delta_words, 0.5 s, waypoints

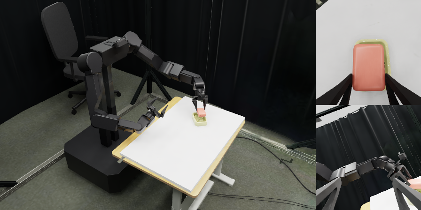R 24 1025 1529, 64 -50 58, 76 37 -53, 84. L 300 1140 1623, 7 82 -57, -99 0 -12, 54. Camera 1225, 0 56 83, 100 0 0

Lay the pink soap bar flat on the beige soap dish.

R right 0 open 1 L left 9 down 19 near 5 tipaway 1 ccw 3 close 10
